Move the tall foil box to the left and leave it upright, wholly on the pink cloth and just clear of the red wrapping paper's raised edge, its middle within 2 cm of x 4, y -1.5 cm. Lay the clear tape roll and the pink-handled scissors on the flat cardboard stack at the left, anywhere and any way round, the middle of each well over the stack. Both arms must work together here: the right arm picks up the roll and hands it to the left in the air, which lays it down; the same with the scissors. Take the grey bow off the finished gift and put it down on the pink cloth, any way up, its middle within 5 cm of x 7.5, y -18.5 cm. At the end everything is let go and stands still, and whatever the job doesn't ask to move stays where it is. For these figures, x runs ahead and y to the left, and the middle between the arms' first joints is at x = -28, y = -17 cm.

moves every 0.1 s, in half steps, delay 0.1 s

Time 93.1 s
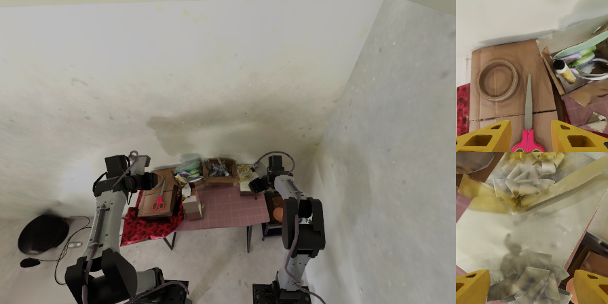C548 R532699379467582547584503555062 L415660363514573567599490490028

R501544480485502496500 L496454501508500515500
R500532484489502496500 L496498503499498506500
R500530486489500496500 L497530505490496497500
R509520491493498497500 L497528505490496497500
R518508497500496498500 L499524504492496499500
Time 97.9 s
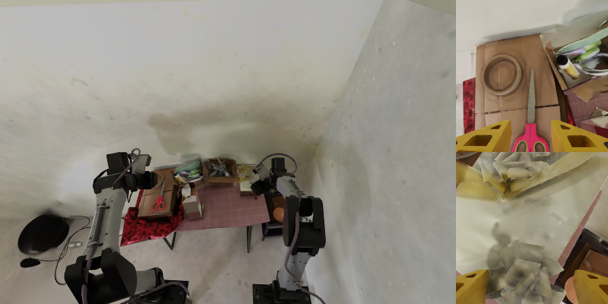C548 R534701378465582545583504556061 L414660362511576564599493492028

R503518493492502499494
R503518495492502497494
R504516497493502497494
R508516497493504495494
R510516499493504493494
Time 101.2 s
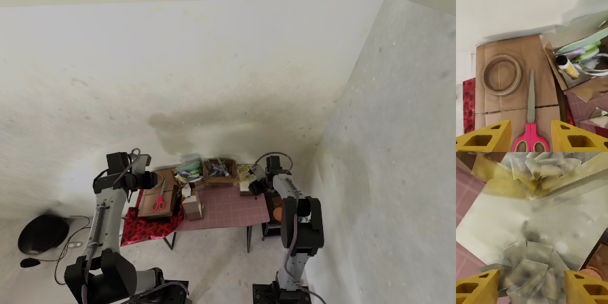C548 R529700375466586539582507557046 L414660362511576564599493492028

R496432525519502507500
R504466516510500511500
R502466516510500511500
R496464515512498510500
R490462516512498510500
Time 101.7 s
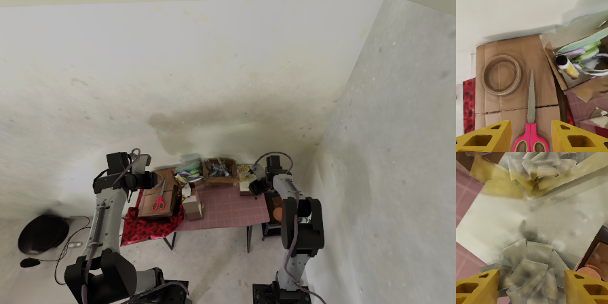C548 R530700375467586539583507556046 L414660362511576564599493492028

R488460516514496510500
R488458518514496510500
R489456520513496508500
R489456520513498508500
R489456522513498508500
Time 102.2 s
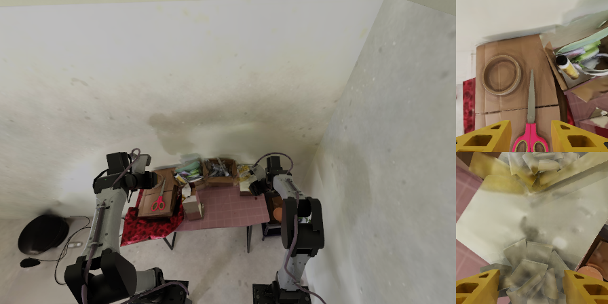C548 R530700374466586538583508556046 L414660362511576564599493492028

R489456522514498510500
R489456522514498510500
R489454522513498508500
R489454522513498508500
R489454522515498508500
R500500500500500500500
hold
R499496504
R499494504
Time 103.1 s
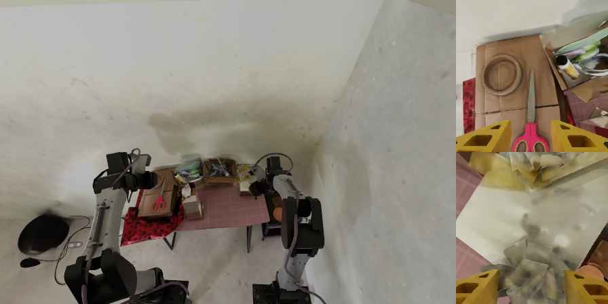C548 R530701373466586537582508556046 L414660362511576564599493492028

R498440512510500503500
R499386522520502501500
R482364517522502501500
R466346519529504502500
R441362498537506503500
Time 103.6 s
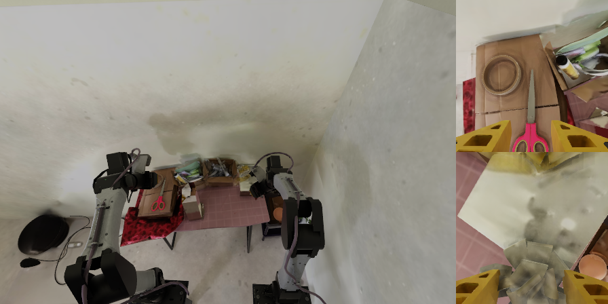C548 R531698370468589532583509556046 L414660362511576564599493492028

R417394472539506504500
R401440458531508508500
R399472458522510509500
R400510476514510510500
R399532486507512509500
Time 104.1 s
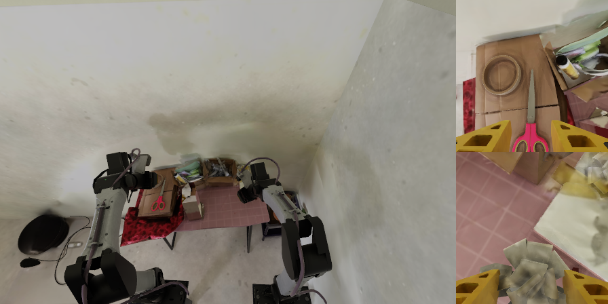C548 R514694362470585542582500558046 L414660362511576564599493492028

R404528494507512509500
R405528498507512509500
R427518500510512511500
R447506508510512511500
R466500513510510511500
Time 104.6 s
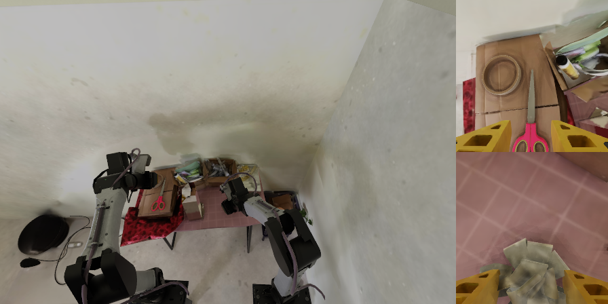C548 R497708356471585543582500557046 L414660362511576564599493492028

R468498517510508511500
R470498516510506511500
R468500515510504513500
R480490515508502511500
R494484511501500510500
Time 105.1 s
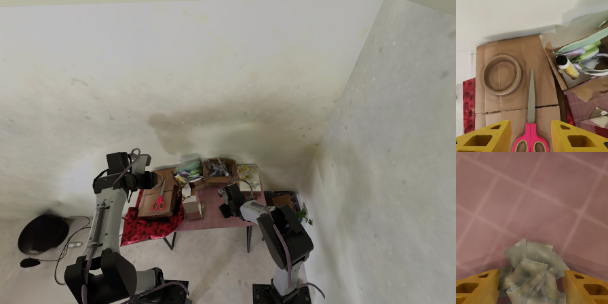C548 R495715356472585545584499554046 L414660362511576564599493492028

R495484509501498508500
R491484507501498508500
R491482507501498508500
R491482507501498508500
R491482507501498508500
R491482507501498508500
R491482507501500508500
R491482507501500508500
R491482507501500508500
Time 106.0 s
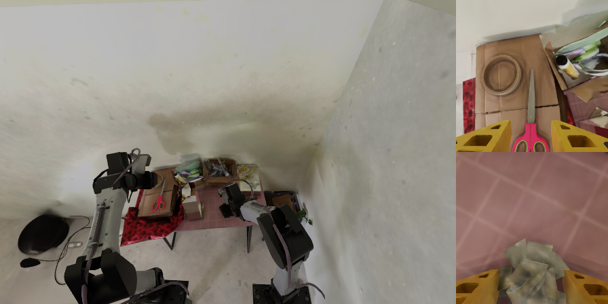C548 R495715356471585545584500555046 L414660362511576564599493492028

R491482507501500508500
R491482507501500508500
R491482507501500508500
R491484507501500508500
R491484507501500508521
R491484507501500508521
R493484509503500506511
R500500500500500500500
R500500500
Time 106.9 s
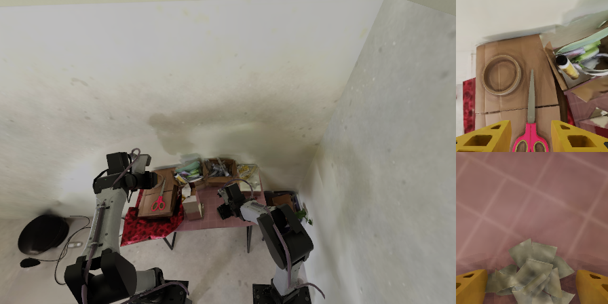C548 R494715356469584544583501556066 L414660362511576564599493492028

hold
hold
R492446517509502505500
R485394533518502510500
R494360539520510511500
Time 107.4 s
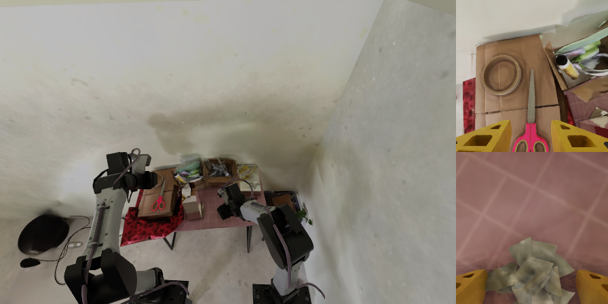C548 R495715355470586541582501557066 L414660362511576564599493492028

R501330550526518514500
R542340552537534517500
R583372542541548516500
R619412529536558513500
R636440519532562512500
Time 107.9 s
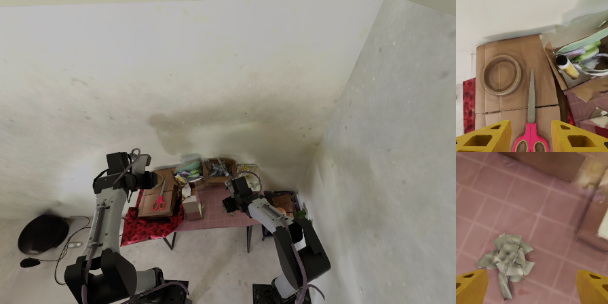C548 R505700357477582552590499543066 L414660362511576564599493492028

R628452522530558512490
R619454525532552512490
R587454526528538510492
R564456521525530508500
R524472515515512506500
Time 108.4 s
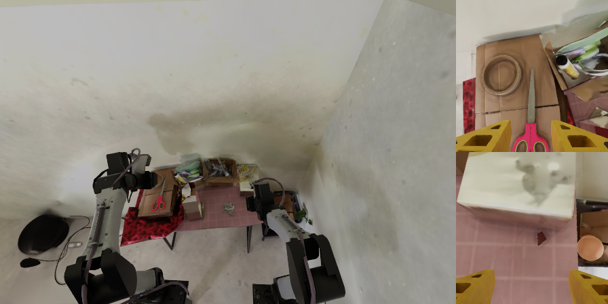C548 R530701357495577564599498510054 L414660362511576564599493492028

R501488506505498505500
R491482509505496505500
R490478512507496505500
R490470518511496504500
R490466518511496504500
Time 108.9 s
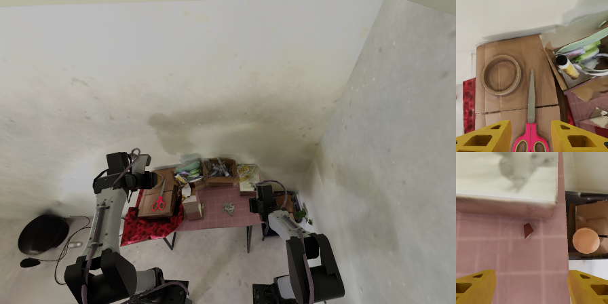C548 R533704356497579562600498507053 L414660362511576564599493492028

R490468518511496504500
R489466520513496506500
R489464522513496506500
R489464522513496506500
R491464522513498506500
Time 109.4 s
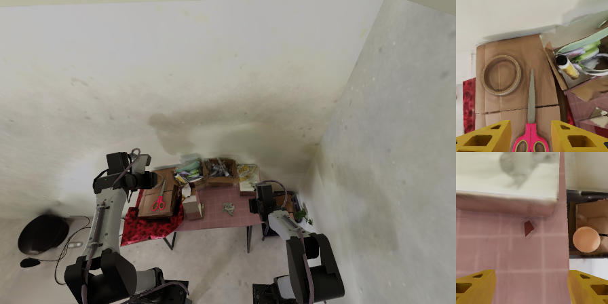C548 R533704355497579561600498508053 L414660362511576564599493492028

R491464522513498506500
R491464522515498506500
R491462522515498504500
R491464522513498504500
R500500500500500500500
hold
R499494504
R496476515510500503500
R497468519512500502500
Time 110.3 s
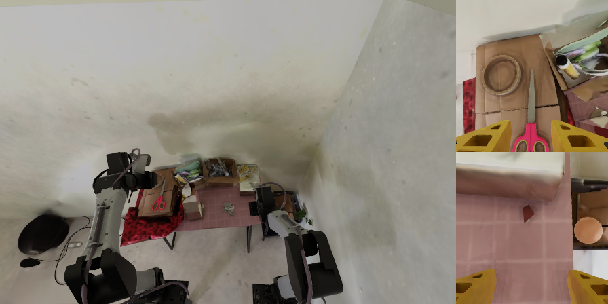C548 R533708353497582556600498508053 L414660362511576564599493492028

R497468519512500502500
R497468521512500502500
R497468521512500502500
R490446556525498504480
R485424593537498507480
R482424610542498508468
R482424614542496508477
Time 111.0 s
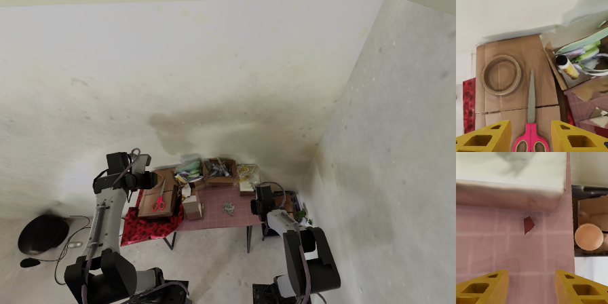C548 R532708358497579561600498508028 L414660362511576564599493492028

R483442593533496507479
R485454577527496506489
R486466559523496507500
R487472550519496507500
R490480540517496506500
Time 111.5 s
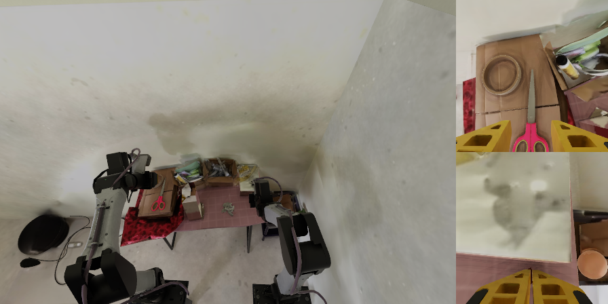C548 R531709368496573568600498508000 L414660362511576564599493492028

R491488534513496504500
R492502511505496503500
R495516491494496503500
R495502495
R494494501
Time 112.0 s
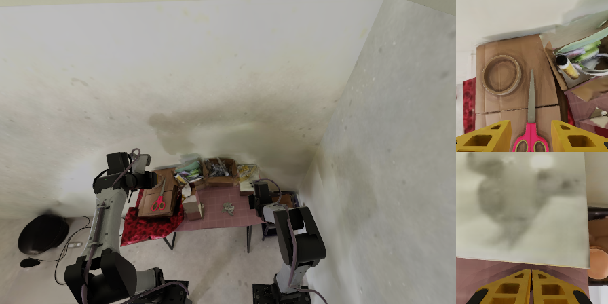C548 R531714368496575566600498508000 L414660362511576564599493492028

R479482497505498503500
R465470493509500505500
R462466491511502504500
R458462492511502506500
R463460497513502508500
R465460499513502508500
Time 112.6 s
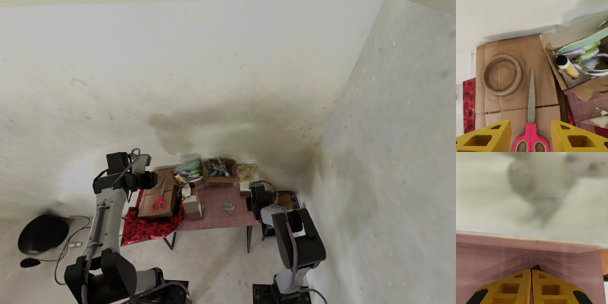C548 R528714365497575566600497508000 L414660362511576564599493492028

R470460504513500508500
R477460509513500508500
R478422527522502509500
R472388541530500510500
R471352539532500512500
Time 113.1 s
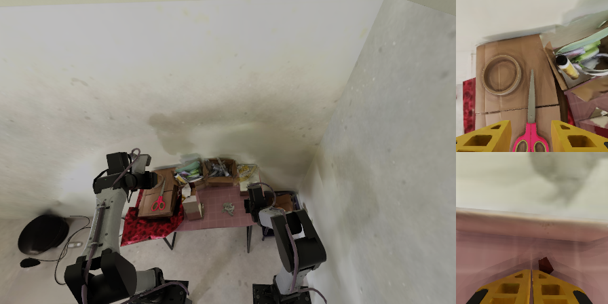C548 R526714363497576565600497508000 L414660362511576564599493492028

R474320540534500511500
R456302520532490512527
R439300499530478512527
R426306474528470510540
R418310463526466510538
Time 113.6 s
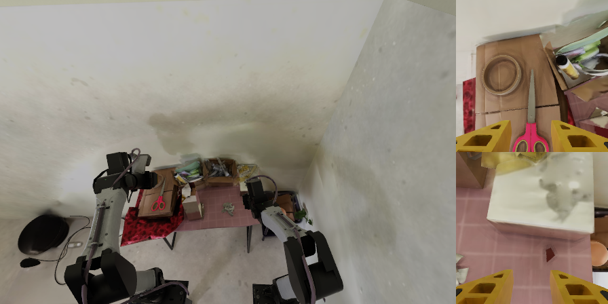C548 R522696358494576564599497513033 L414660362511576564599493492028

R425330472526470512540
R439350485526476512523
R457384498524484513508
R469408507524490513500
R488450514514496510500
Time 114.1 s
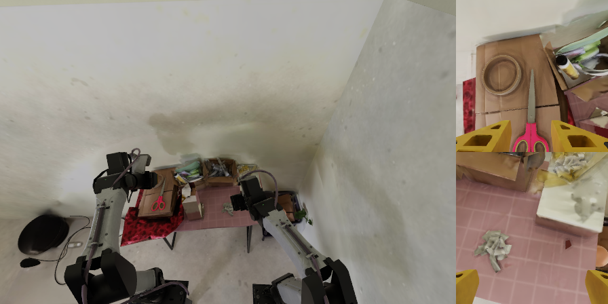C548 R514680350485576563596497527080 L414660362511576564599493492028

R502484514505502505500
R502484512505500505500
R498478512507500505500
R493468509511498506500
R491466509511498506500
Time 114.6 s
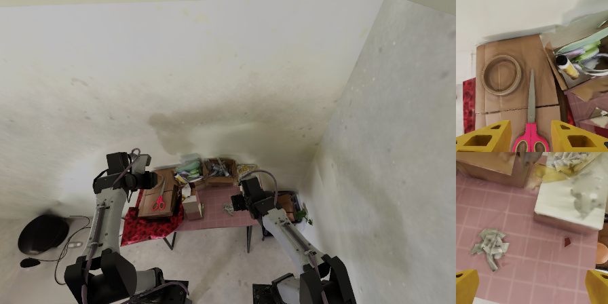C548 R515682351486578561597497526080 L414660362511576564599493492028

R491466509511498508500
R491466509511498508500
R491466509511498508500
R491466509511498506500
R489464510511498508500
R491466509511498506500
R491466509511498506500
R491466509511498506500
R491466509511498506500
R491466509511498506500
R493466509511498506500
R493468507509498505500
R495474507509500505500
R497478507507500503500
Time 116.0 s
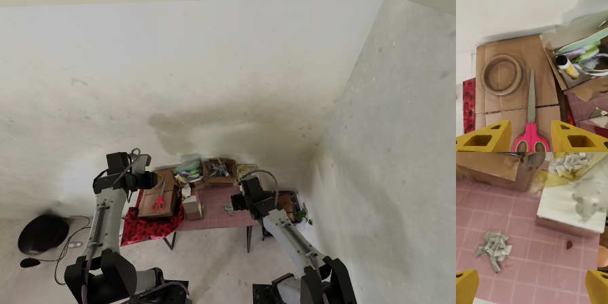C548 R514681351484576563596498527080 L414660362511576564599493492028

R497478507507500503500
R497480505
R497480505
R497480505
R499480504
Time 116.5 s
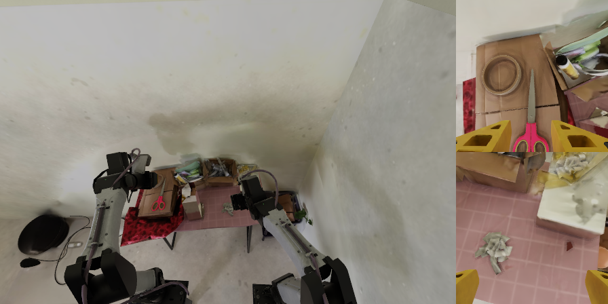C548 R514681351484576563596498527080 L414660362511576564599493492028

done
